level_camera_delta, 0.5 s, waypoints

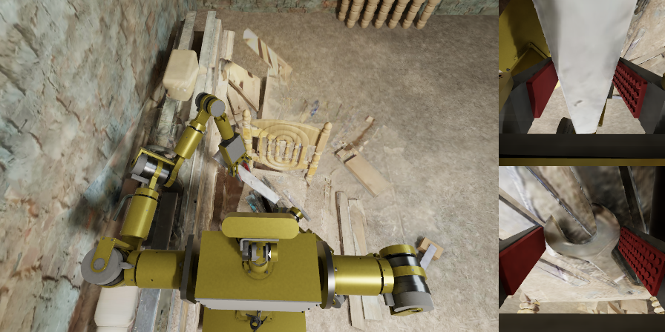R 179 1413 564, -3 93 37, -99 -8 11, 67. L -31 1045 590, 25 94 -23, 64 2 77, 50. Camera 1445, 0 86 52, 100 1 0

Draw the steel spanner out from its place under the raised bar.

R507512501501499499484 L502495501501500499480
